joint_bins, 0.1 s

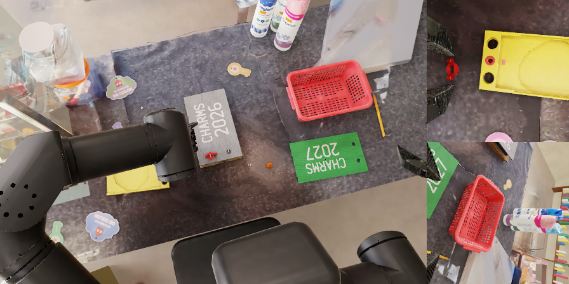R joints 22 -23 -71 -151 5 74 96, 269 -447 194, 77 30 -57, 37 -93 1, 95. L joints -120 25 -121 -116 -95 -63 16, 362 94 21, 0 0 -100, 100 -1 0, 42. Camera 166 54 931, 25 -6 -97, -25 -97 0

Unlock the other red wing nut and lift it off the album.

128 128 128 128 128 128 128 255 121 129 131 126 128 126 135 118
